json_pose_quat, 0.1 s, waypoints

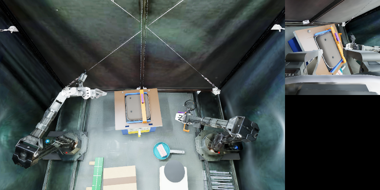R 175 -316 40, 30 -19 -93, 27 96 -11, 6. L 239 228 316, 29 -84 -46, -33 -54 78, 42. Camera -223 18 1238, 45 -2 -90, 0 -100 2
{"right": {"position": [0.175, -0.316, 0.040], "rotation": [0.164, 0.124, 0.976, -0.075], "gripper": 0.006}, "left": {"position": [0.239, 0.228, 0.316], "rotation": [0.476, 0.850, -0.073, 0.214], "gripper": 0.042}}

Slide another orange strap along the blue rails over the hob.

{"right": {"position": [0.176, -0.301, 0.081], "rotation": [0.169, 0.123, 0.976, -0.064], "gripper": 0.000}, "left": {"position": [0.221, 0.209, 0.335], "rotation": [0.457, 0.858, -0.078, 0.223]}}
